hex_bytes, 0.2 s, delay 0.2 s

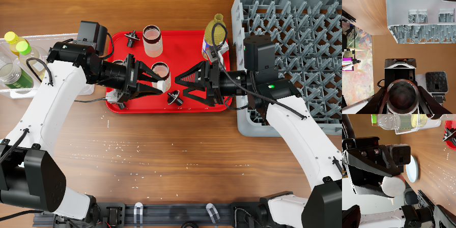R 20 640 278, -96 27 6, 27 96 -3, 70. L -43 647 283, 90 42 -6, 7 0 100, 29. Camera 889, -2 95 31, 100 2 0

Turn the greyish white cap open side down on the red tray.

8178058327FF82D87642A8008008008048017F7FFF
